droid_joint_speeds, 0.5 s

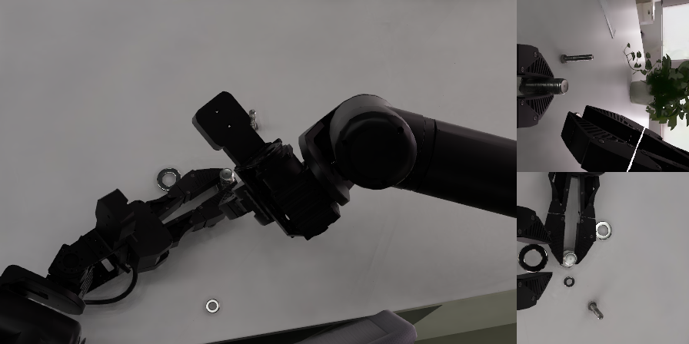R joints -68 -25 74 -94 -125 53 -64, 463 22 91, 30 19 -93, 54 -84 0, 36. L joints -21 42 -45 -84 35 -4 -30, 495 50 35, 47 -83 -29, -87 -50 0, 19. Camera 158 59 1033, 33 -6 -94, -17 -98 0

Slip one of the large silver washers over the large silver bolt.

[-0.05, 0.11, 0.02, 0.21, 0.07, 0.06, 0.11, 0.73, 0.00, 0.00, 0.00, 0.00, 0.00, 0.00, 0.00, 1.00]
